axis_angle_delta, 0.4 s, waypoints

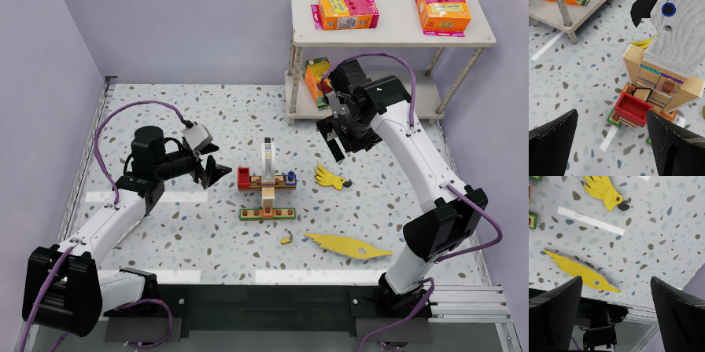R 305 -199 238, 32 -4 -95, 40 -90 17, 70. L 309 120 198, 49 -83 -25, -86 -51 0, 72. Camera -170 15 961, 49 0 -87, 0 -100 1

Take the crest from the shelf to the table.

right position: 4.8 -4.7 -8.5; rotation: 0.13 0.29 0.95 26.1; gripper: 7.1
left position: 0.0 0.0 0.0; gripper: 7.3
